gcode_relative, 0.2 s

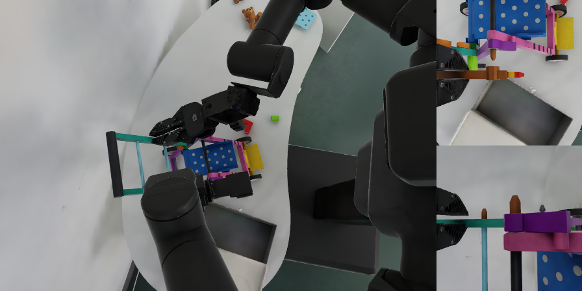R 520 9 261, 80 35 -49, -40 92 0, 12. L 393 134 233, -1 -1 -100, -41 91 0, 12. Camera 329 160 963, 5 -23 -97, -98 -21 0

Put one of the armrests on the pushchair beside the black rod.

T1 G91 G1 X-2.3 Y-0.7 Z1.6 A1.1 B-1.7 C0.4 S0.0
T2 G91 G1 X-0.1 Y0.3 Z0.1 A0.1 B-0.1 C-0.1 S0.0
